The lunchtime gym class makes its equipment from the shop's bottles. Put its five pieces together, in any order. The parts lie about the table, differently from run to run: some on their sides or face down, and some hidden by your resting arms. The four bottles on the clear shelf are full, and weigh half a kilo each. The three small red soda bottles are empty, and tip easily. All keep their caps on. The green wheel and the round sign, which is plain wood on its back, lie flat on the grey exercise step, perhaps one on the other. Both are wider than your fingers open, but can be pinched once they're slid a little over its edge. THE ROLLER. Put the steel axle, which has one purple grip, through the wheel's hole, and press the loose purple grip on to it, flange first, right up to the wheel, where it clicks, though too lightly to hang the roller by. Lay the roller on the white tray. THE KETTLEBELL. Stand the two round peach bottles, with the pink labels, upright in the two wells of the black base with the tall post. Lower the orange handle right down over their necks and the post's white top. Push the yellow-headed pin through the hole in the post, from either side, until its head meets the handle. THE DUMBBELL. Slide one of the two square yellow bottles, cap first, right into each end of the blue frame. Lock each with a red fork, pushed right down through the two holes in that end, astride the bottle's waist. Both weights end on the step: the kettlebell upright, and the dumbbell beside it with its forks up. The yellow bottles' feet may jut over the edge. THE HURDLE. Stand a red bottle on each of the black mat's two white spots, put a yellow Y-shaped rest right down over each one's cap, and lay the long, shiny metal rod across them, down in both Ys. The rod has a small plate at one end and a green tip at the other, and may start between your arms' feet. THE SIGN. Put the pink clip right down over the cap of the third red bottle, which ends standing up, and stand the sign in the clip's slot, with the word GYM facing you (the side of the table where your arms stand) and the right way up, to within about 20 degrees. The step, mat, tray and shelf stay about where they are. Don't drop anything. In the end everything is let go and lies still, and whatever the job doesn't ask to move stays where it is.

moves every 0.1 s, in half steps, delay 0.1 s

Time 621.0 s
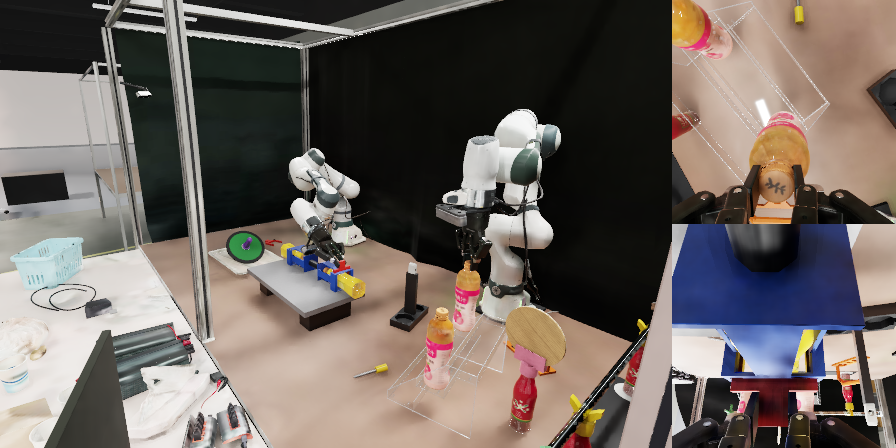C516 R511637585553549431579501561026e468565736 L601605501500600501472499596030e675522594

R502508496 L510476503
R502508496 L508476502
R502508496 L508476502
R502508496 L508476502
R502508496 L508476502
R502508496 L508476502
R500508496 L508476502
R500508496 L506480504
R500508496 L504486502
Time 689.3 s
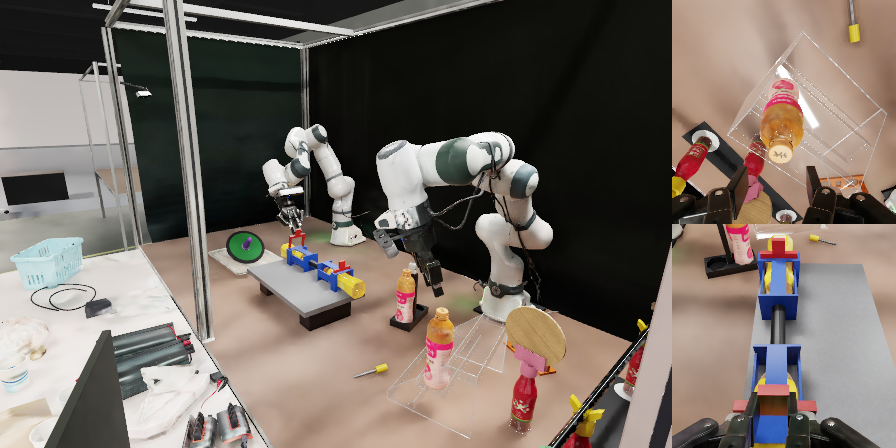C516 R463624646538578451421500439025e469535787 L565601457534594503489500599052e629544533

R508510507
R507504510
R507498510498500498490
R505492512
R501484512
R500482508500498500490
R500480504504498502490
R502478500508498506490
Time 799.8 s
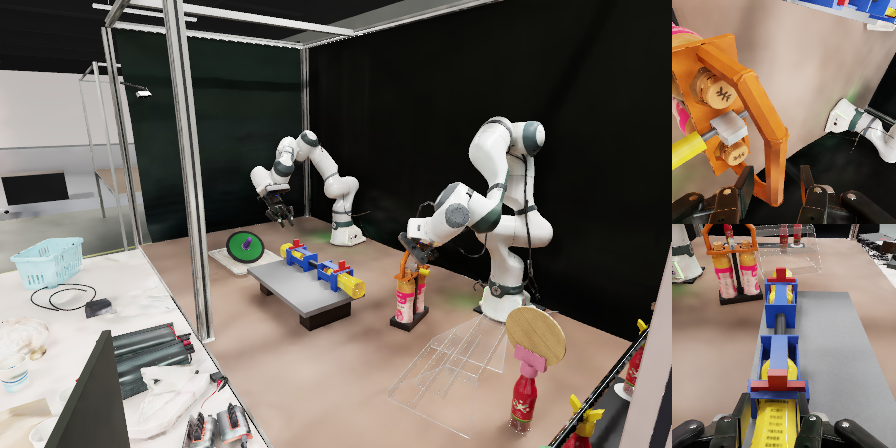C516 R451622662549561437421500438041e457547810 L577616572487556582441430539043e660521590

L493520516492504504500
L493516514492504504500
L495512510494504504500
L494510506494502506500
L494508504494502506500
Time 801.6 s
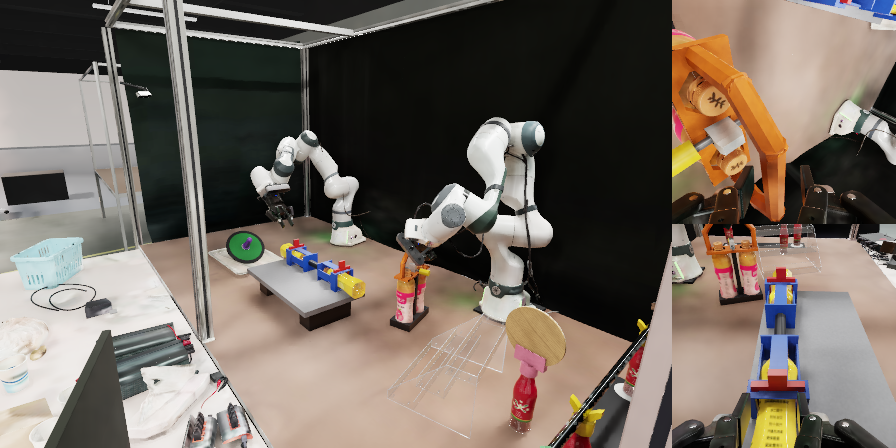C516 R451622662549561437421500438041e457547810 L576619575487558581442430541043e660522591

L502500500498500502460
L500500500500500502460
L500500500500500502472
L500500500500500502483
L500500500500500500483
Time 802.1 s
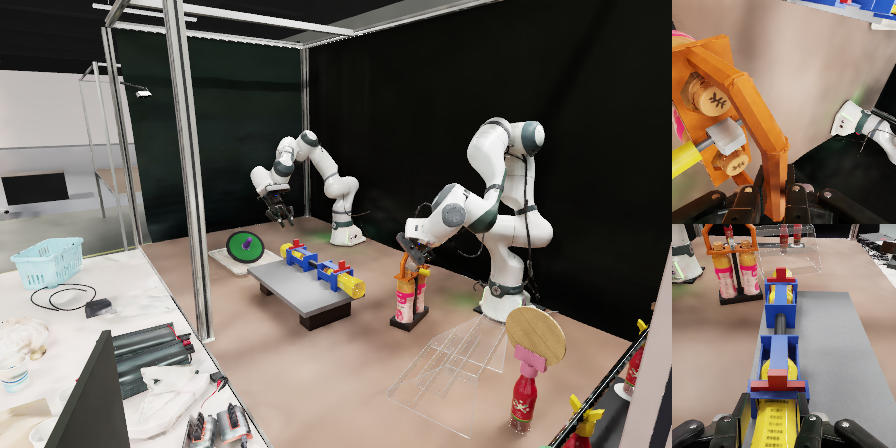C516 R451622662549561437421500438041e457547810 L576619575487558580442430542017e661522592

L500500500500500500483
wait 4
L500494500
L500490500
L500486500
L500480500
L500476500
L500472498
L500468498
L500466498
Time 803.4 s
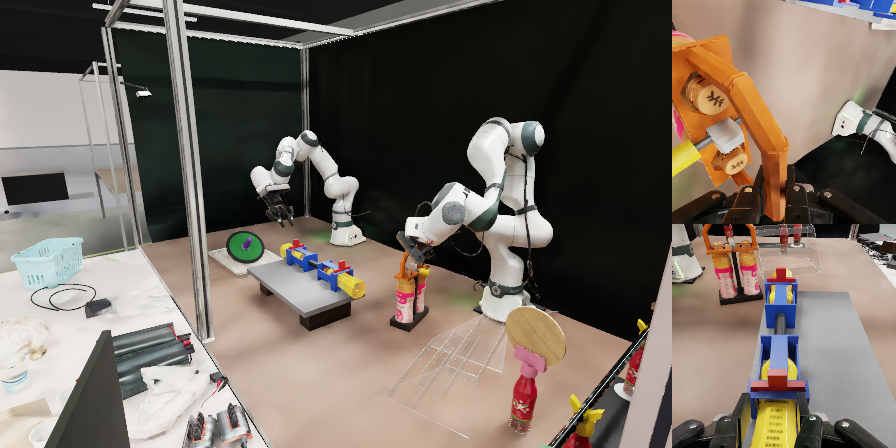C516 R451622662549561437421500438041e457547810 L576618575487559579443430543017e661522593

L498464498
L498460498
L498454498
L498450498
L498442498
L498434498
L498422498
L498412500
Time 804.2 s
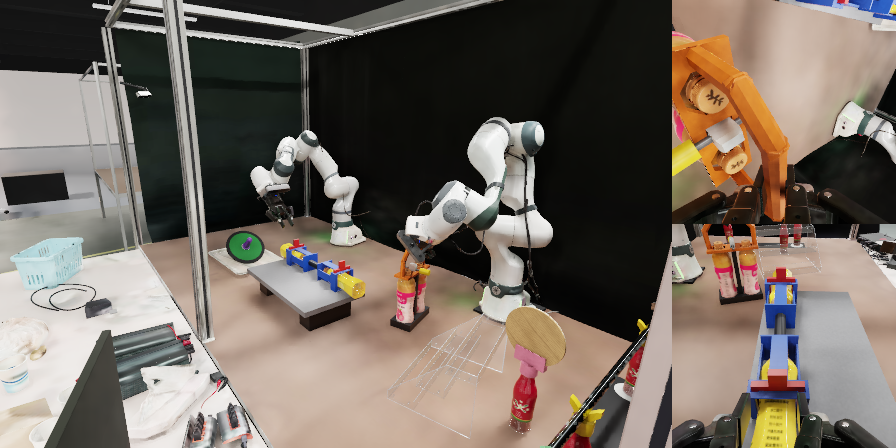C516 R451622662549561437421499438041e457547810 L576618575487560579443430544017e662522594

L498402502506500498490
L496394504508500498490
L494402504508502498490
L494412502508502498490
L492422502508502498490
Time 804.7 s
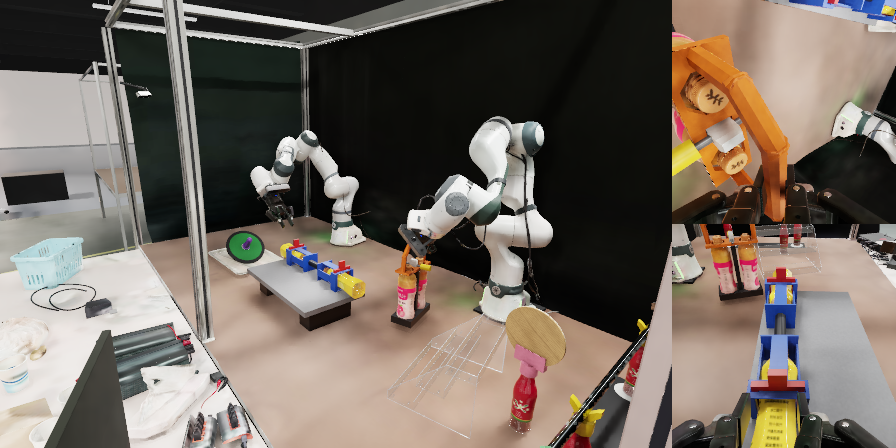C516 R451622662549561437421499438041e457547810 L577613574486561578444430544017e663523597

L492428500510500495490
L492428500510500495490
L492428500510500495490
L492428500510500497490
L492428500510500497490
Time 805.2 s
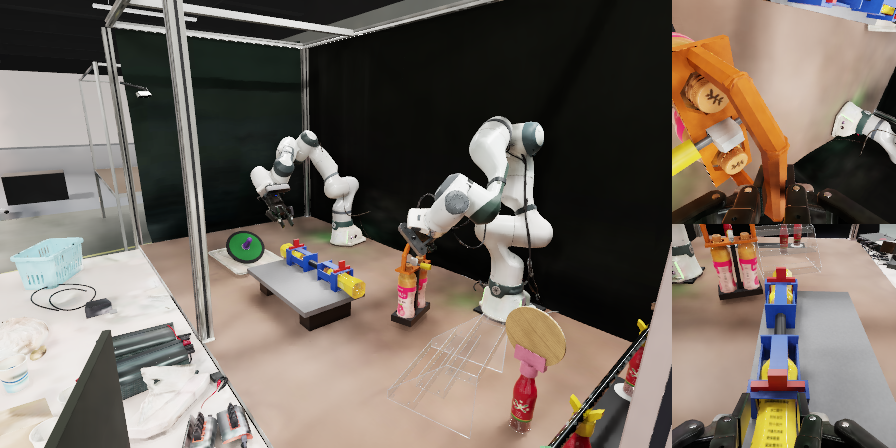C516 R451622662549561437421499438041e457547810 L577613575486561578444430545017e664523598

L492430500510500497490
L492430500510502497490
L492430500510502497490
L492430500510502497490
L492430500510502497490
L500500500500500500490
L500500500
L502504502
L500496506
L498492504e500500500
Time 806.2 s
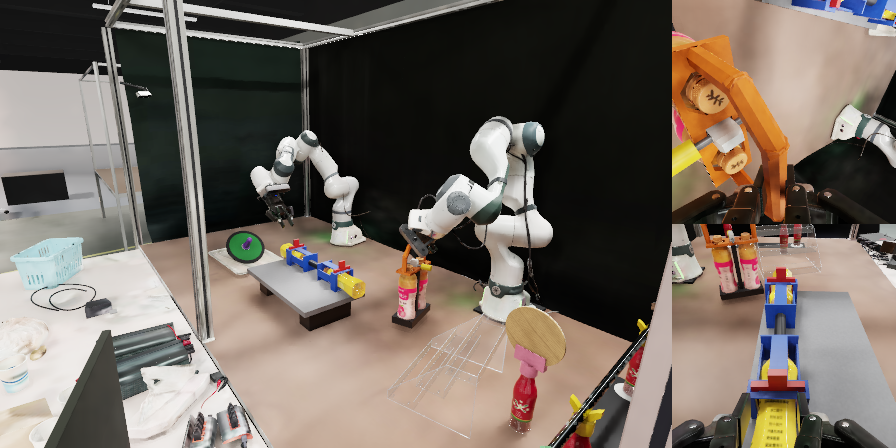C516 R451622662549561437421499438041e457547810 L577614574485561577442431544017e664523598

L498494502500502500490e500500500
L500496500e500500500
L500496502e500500500
L498494502
L498490504
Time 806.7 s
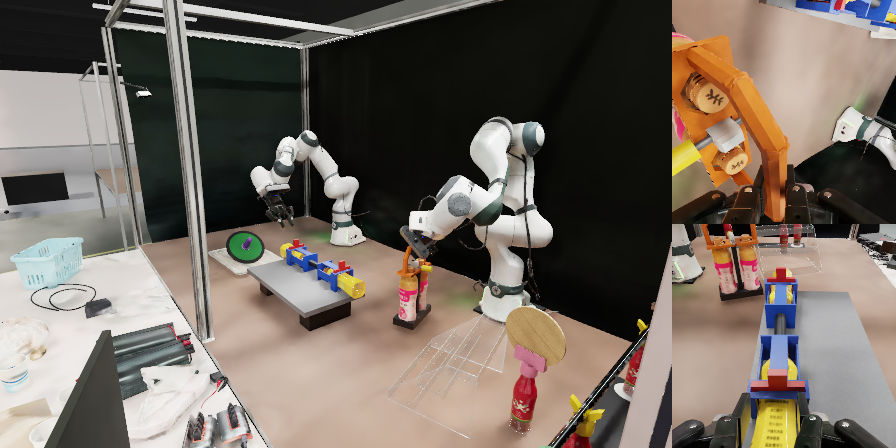C516 R451622662549561437421499438041e457547810 L577615573484562577442431543017e664523598

L498488504
L498488504
L498488504
L498488504
L498488504
L498488504
L498488504
L498488502
L498492502
L500496500
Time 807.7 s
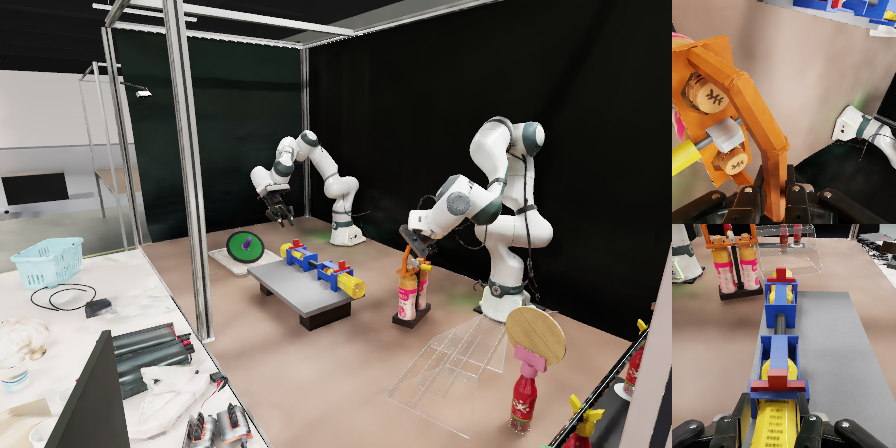C516 R451622662549561437421499438041e457547810 L577614574485562577442431544017e664523598

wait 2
L502496500
L502492500
L502486498
L502484498
L502482496
